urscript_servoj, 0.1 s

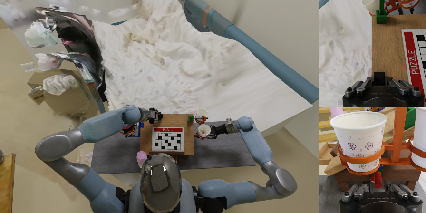R joints -27 10 -7 90 52 0 -78, 399 -265 194, 4 87 -50, 100 -6 -3, 29. L joints -87 -56 104 -112 -77 20 23, 486 -23 324, 39 -52 -76, -87 6 -49, 24. Camera -92 0 1296, 56 -2 -83, -5 -100 -2
servoj([-0.4719, 0.1811, -0.1273, 1.5647, 0.9126, 0.0052, -1.3639]) # right
rq_move(184) # right
servoj([-1.5206, -0.9798, 1.8081, -1.9502, -1.3424, 0.3560, 0.3943]) # left
rq_move(196) # left

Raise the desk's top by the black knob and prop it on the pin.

servoj([-0.4643, 0.1683, -0.1190, 1.5392, 0.9216, 0.0135, -1.3915]) # right
rq_move(182) # right
servoj([-1.5196, -0.9798, 1.8081, -1.9482, -1.3402, 0.3540, 0.3982]) # left
rq_move(255) # left
